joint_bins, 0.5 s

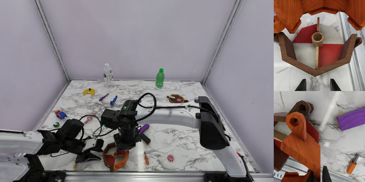R joints 75 130 114 -71 -2 51, 115 40 81, -1 7 -100, 40 -91 -7, 7. L joints -43 67 11 3 34 35, 107 172 28, -1 -75 -67, -100 1 0, 37. Camera -174 1 659, 77 -1 -64, 0 -100 1

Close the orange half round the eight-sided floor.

130 119 129 130 122 126 0 127 127 129 126 126 128 96
